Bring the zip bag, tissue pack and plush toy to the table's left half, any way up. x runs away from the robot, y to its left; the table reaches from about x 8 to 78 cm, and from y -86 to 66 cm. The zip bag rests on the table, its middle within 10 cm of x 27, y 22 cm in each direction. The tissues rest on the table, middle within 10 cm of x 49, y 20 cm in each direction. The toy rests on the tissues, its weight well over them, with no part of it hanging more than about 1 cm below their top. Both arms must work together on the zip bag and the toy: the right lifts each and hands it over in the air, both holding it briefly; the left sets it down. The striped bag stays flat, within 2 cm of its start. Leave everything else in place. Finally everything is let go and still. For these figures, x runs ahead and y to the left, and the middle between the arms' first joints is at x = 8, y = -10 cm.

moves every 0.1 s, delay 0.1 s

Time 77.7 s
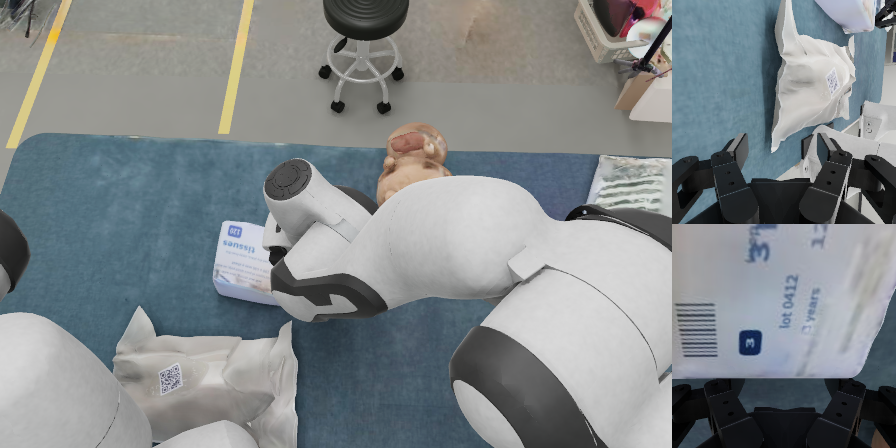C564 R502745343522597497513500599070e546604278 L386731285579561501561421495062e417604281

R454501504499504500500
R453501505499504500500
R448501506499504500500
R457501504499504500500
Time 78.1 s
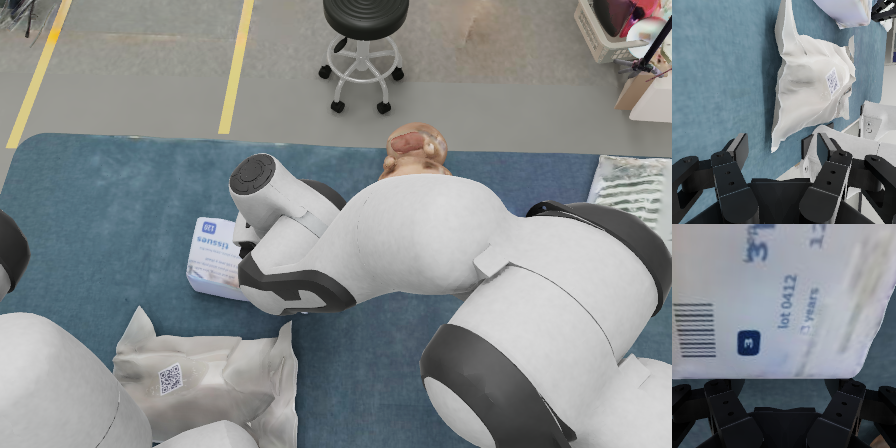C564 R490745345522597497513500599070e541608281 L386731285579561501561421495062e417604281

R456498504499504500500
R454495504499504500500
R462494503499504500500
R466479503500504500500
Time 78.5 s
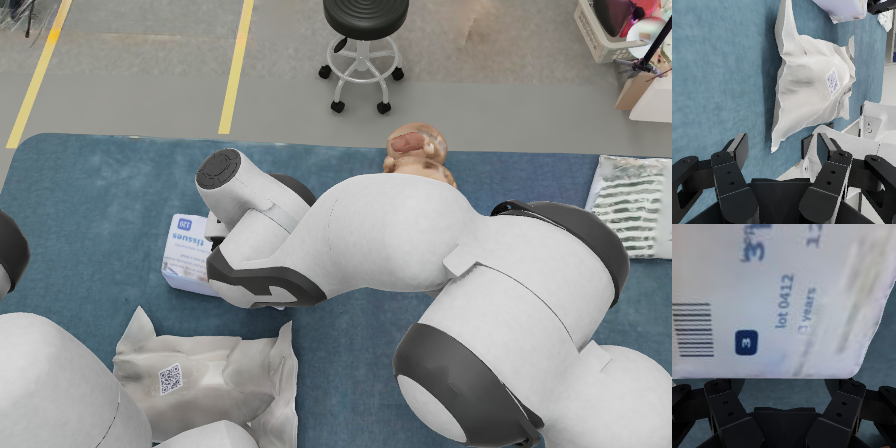C564 R477744347522597497514500599070e536613283 L386731285579561501561421495062e417604281

R473465502500504500500
R482453507502507499500
R490446512504509498500
R503452521509513496506
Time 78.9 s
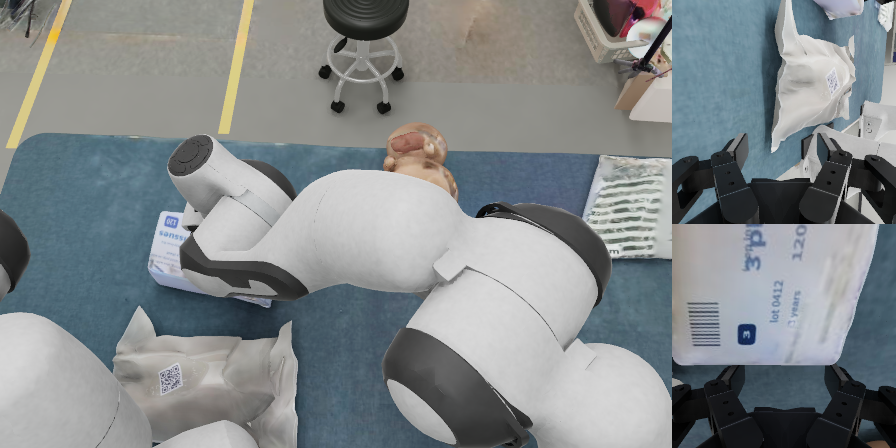C564 R472738349523597498515499599070e534614283 L386731285579561501561421495062e417604281

R513461529513517494506
R521471535517519492507
R524478537518521491500
R517484525513516493500
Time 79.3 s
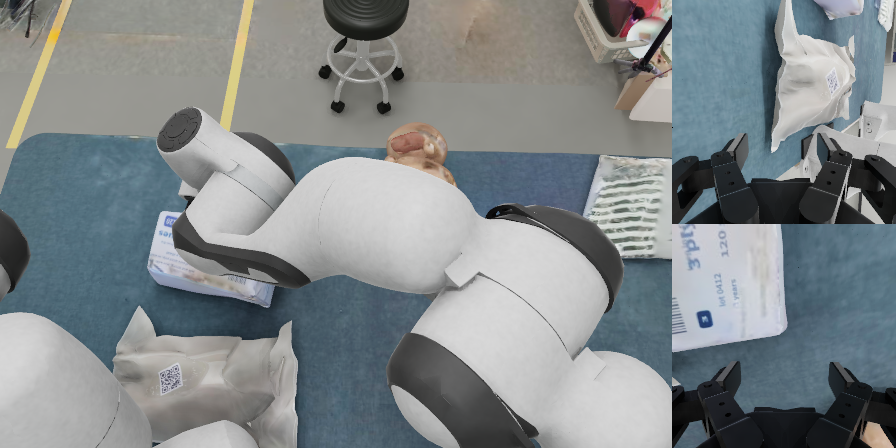C564 R477727360530595507531483594079e535612281 L386731285579561501561421495062e417604281

R516485526514516493500
R516485530515517492500
R511488524513514493500
R513488528514515493506
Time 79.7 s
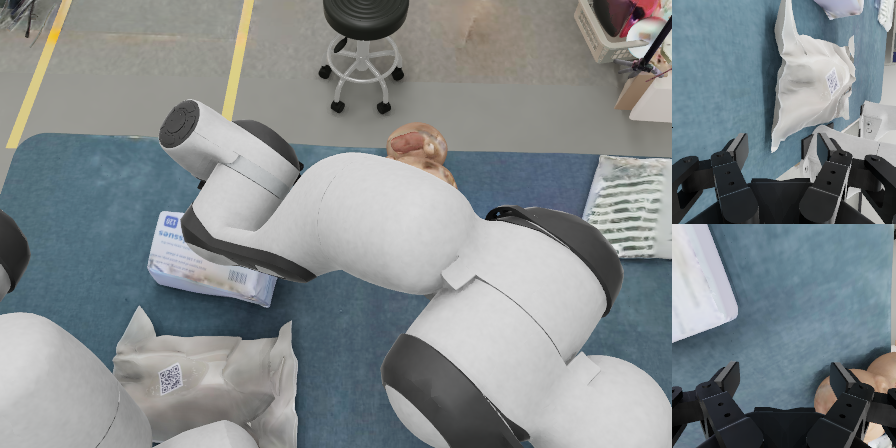C564 R483724367537592513540471587079e534613281 L386731285579561501561421495062e417604281

R515487533516517492506
R511489526513514494500
R515491529513514494500
R520492531515516493500
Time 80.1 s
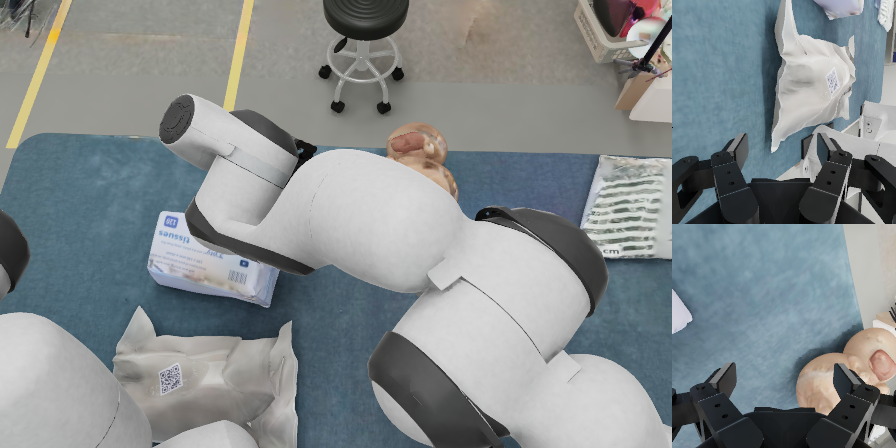C564 R488722375546587519548458577085e531615282 L386731285579561501561421495062e417604281

R518492527513514494500
R522495528513514494500
R526496528514515493500
R527497527514515493500
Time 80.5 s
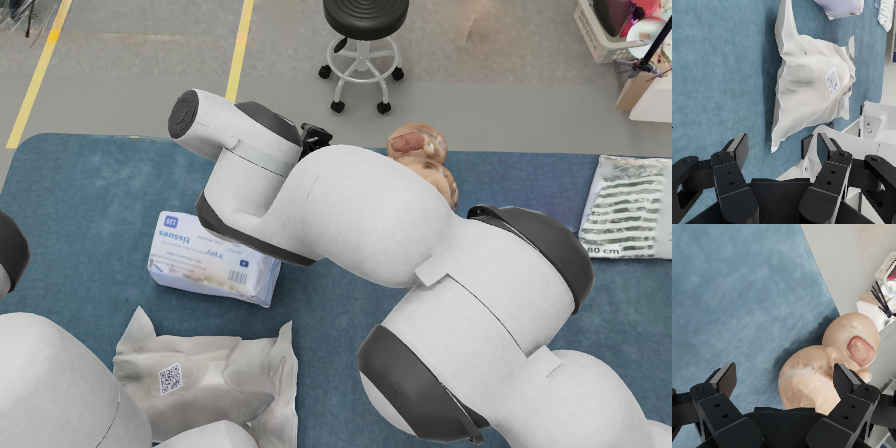C564 R495722383553582522554447565085e530618284 L386731285579561501561421495062e417604281

R529498529515515493500
R531499530515515493500
R529498528515515493500
R530498529515515493500
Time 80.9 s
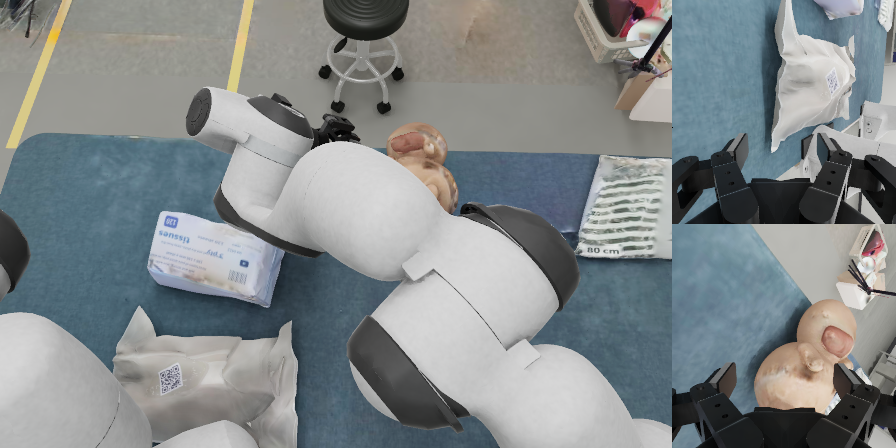C564 R506723391562575524558436550085e528622287 L386731285579561501561421495062e417604281

R529498529515515493500
R527498527514514494500
R518497521511511495500
R514499517510510496500
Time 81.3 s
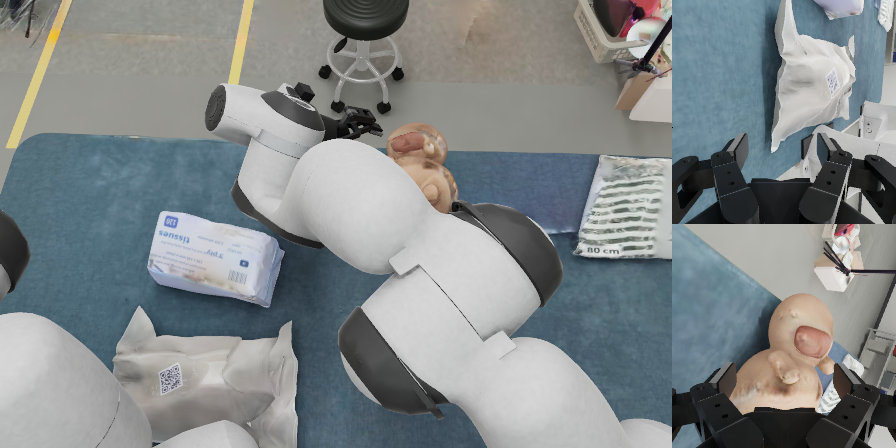C564 R516724398570568524559427535085e526627290 L386731285579561501561421495062e417604281

R512500514510509496500
R512501513510509496500
R511501512509508496500
R509500510508508497500
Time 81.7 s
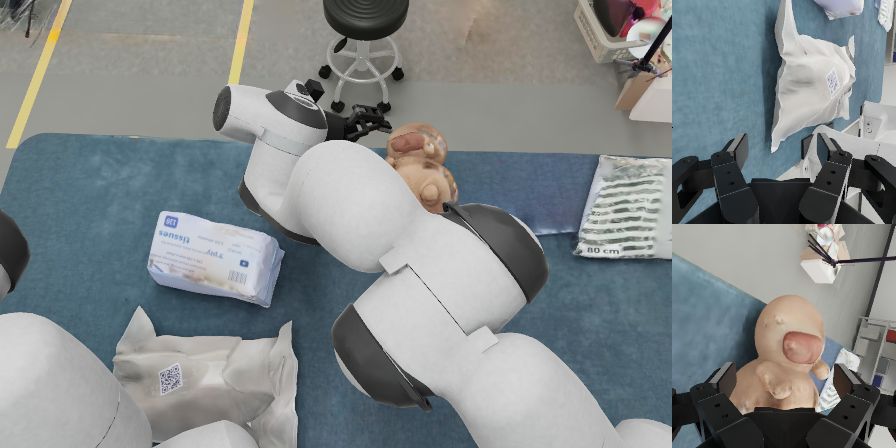C564 R520726401574563524558423526085e525631292 L386731285579561501561421495062e417604281

R508499509507507497500
R506499508507507497500
R506500507507506498500
R505501506507506498500
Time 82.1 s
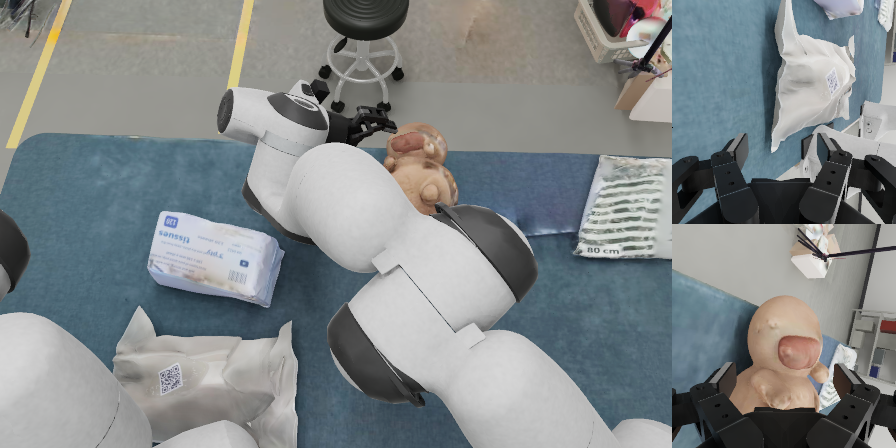C564 R523727403577560523557420520085e523635293 L386731285579561501561421495062e417604281

R504500505506505498500
R502497504504504498500
R501495504504504499500
R500494503503503499500
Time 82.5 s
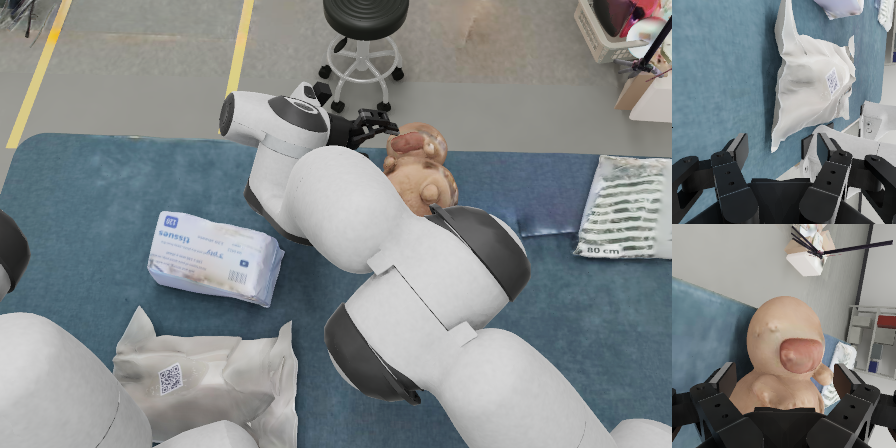C564 R524729404578558523556419516085e523637294 L386731285579561501561421495062e417604281

R501493503503503500500
R501494502503503500500
R501495502502502500500
R500497501
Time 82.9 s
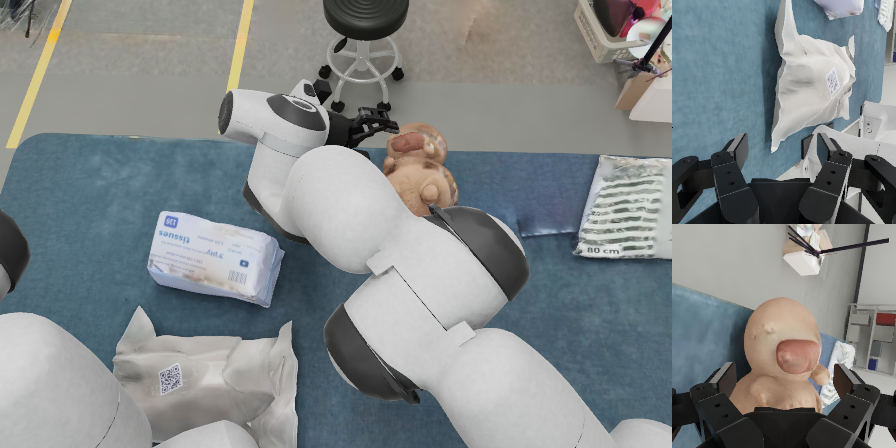C564 R524728404579558523556418514085e523637294 L386731285579561501561421495062e417604281

hold
hold
hold
hold
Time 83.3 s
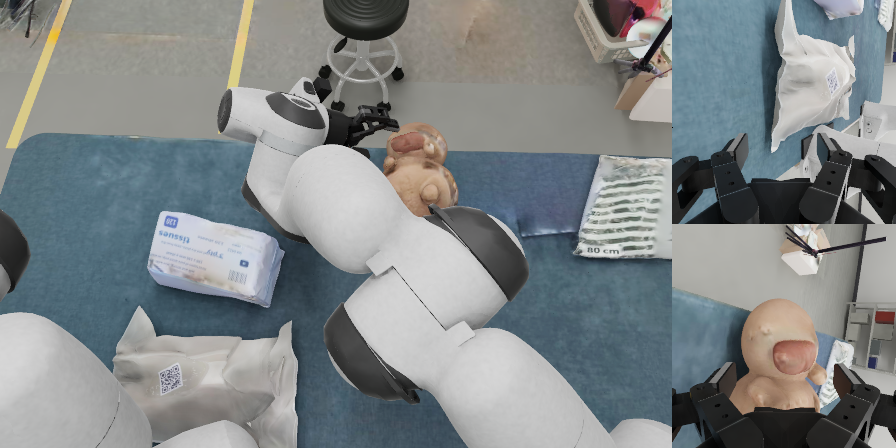C564 R524727405579557523556418513085e523637294 L386731285579561501561421495062e417604281

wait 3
R505505501501501500500
R510510503
R516517506502501499500
R519521508503500499500
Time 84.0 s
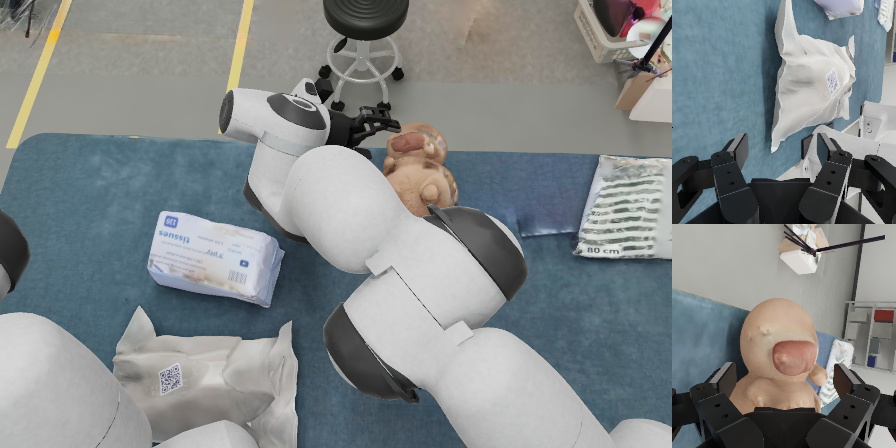C564 R525728405580556522555417511085e522638295 L386731285579561501561421495062e417604281

R519523509503500499500
R515518508
R511516506
R506514505502498500500
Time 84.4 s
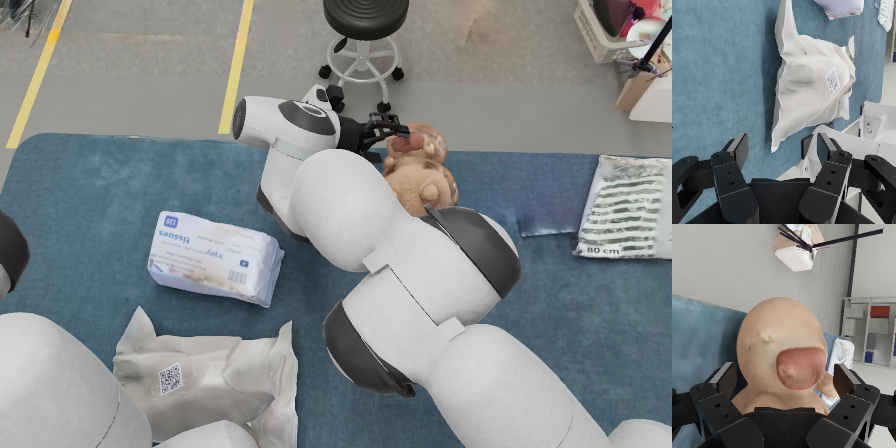C564 R530734406581554521554416509085e522642296 L386731285579561501561421495062e417604281

R504512505502498499500
R503511505502498499500
R504510506503498494500
R505509506505498489500
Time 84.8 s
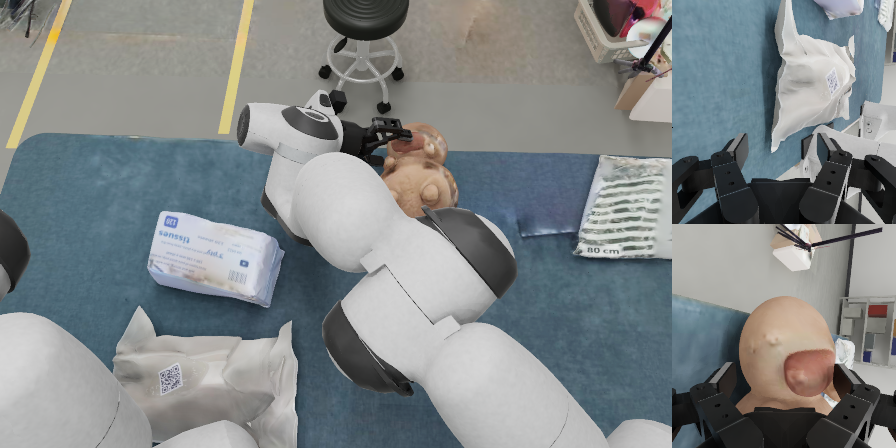C564 R532737406582553522552415508085e522644297 L386731285579561501561421495062e417604281

R506508506506499483500
R506508505507500480500
R503507505506499483500
R501506505505499488500
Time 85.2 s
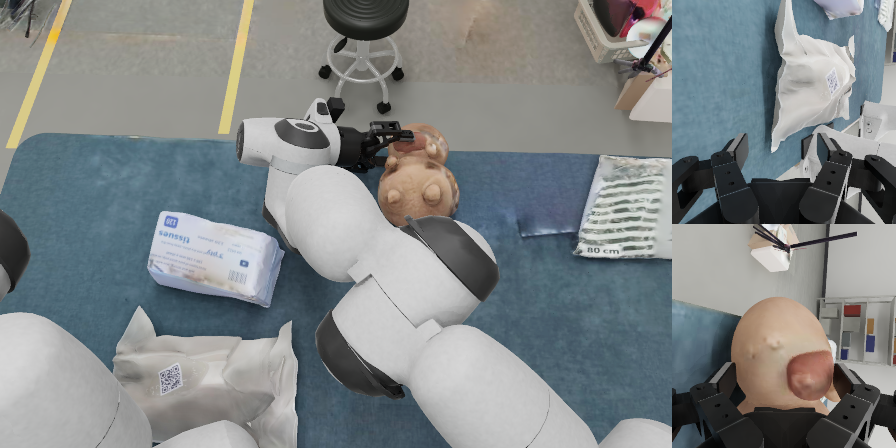C564 R534738407589539523540408504085e519651297 L386731285579561501561421495062e417604281

R499505505503499493500
R500503504502499497500
R500503503
R501503503
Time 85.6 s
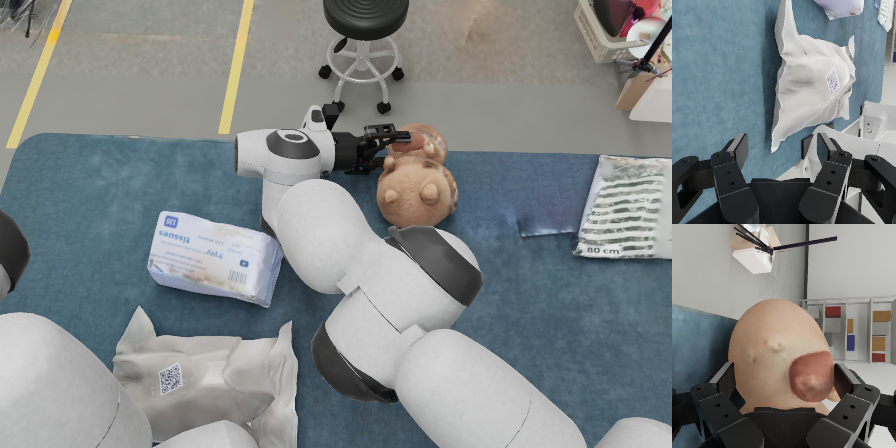C564 R534738408592532525532405502085e517657297 L386731285579561501561421495062e417604281

R501503502
R501503502
R501503502
R501503501
R500503501
